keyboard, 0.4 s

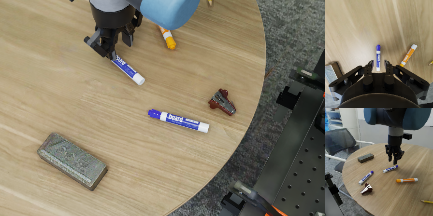R -83 781 508, 0 100 0, 67 0 74, 36. Camera 855, 0 90 43, 100 0 0

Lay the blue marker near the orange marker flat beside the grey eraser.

> f2 s1 x1
